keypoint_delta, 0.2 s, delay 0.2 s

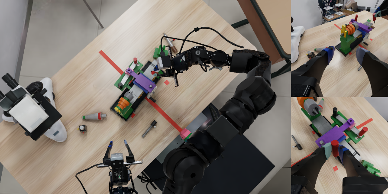R 41 1221 392, -76 64 -12, -19 -4 98, 14. L -102 1183 107, -8 26 96, 100 0 9, 44. Camera 1402, 0 97 23, 100 0 0

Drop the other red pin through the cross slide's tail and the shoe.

R467512511463450516471452489 L500500500495500500504499501
